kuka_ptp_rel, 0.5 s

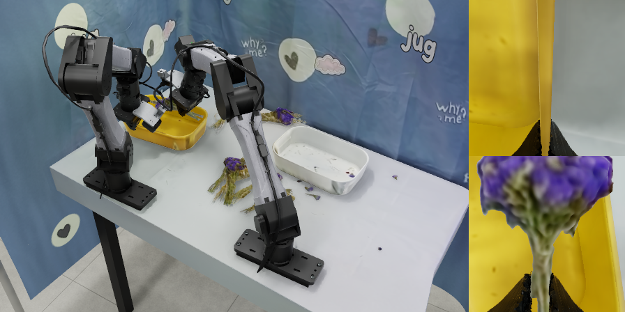R joints 54 137 122 -53 -9 -29, 304 233 72, 8 37 -92, 99 -11 5, 13. L joints 25 72 37 -44 -6 110, 193 336 50, 13 17 -98, -99 -6 -14, 5. Camera -685 -513 927, 66 38 -64, 50 -87 0

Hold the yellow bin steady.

R: PTP_REL {A1 -0.06, A2 0.92, A3 -2.50, A4 3.21, A5 -0.17, A6 -0.04}
R: GRIP(12.1)
L: GRIP(1.8)
